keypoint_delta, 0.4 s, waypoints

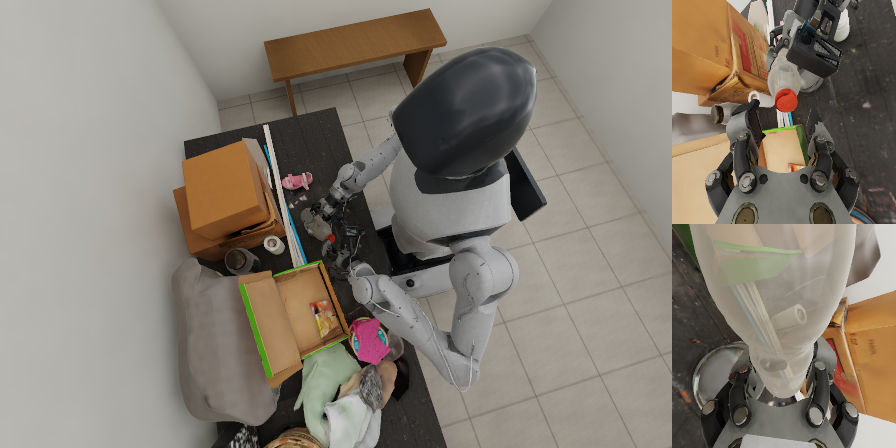R -100 1013 311, -66 37 -66, -63 -75 20, 65. L -12 914 208, -47 58 67, 83 53 13, 60. Camera 1170, 0 96 29, 100 0 0

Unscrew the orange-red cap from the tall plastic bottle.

R500500500475470508525530492 L486521522468478497534521507
